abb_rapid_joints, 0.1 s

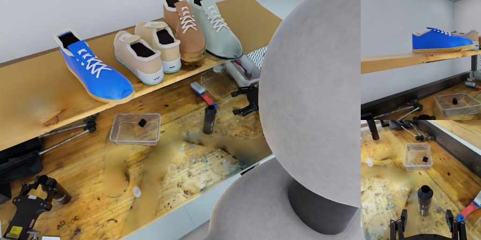R joints -67 74 63 -132 66 25 32, 346 -181 169, 47 73 -49, 84 -54 0, 68. L joints -88 102 128 -90 -93 -43 -52, 381 418 146, 79 -62 5, -62 -79 -1, 24. Camera 15 208 724, 52 -28 -81, -48 -88 0
T_ROB_R: MoveAbsJ [-66.8,74.4,62.9,-131.6,66.5,24.6,32.0], vmax, fine, tool0;
T_ROB_R: g_MoveTo 68.0;
T_ROB_L: MoveAbsJ [-88.4,102.0,128.4,-89.6,-92.7,-42.9,-52.4], vmax, fine, tool0;
T_ROB_L: g_MoveTo 24.0;

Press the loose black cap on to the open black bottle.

T_ROB_R: g_MoveTo 68.9;
T_ROB_L: MoveAbsJ [-88.3,100.3,130.6,-88.1,-94.3,-45.5,-52.9], vmax, fine, tool0;
T_ROB_L: g_MoveTo 0.0;
